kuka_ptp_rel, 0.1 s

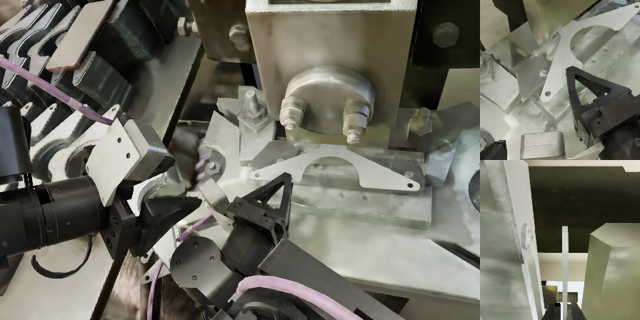R joints 67 142 65 72 76 -85, 329 124 95, 99 -17 -2, 2 1 100, 2. L joints 26 47 36 -43 48 50, 236 208 220, 68 -49 -55, -61 -79 -6, 58. Camera 72 -13 606, 45 34 -82, 34 -92 -19

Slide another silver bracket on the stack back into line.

R: PTP_REL {A1 -0.01, A2 0.15, A3 -0.02, A4 0.84, A5 -0.15, A6 -0.70}
R: GRIP(0.0)
L: PTP_REL {A1 -0.03, A2 -0.12, A3 -0.04, A4 -0.04, A5 -0.02, A6 -0.04}
L: GRIP(57.7)
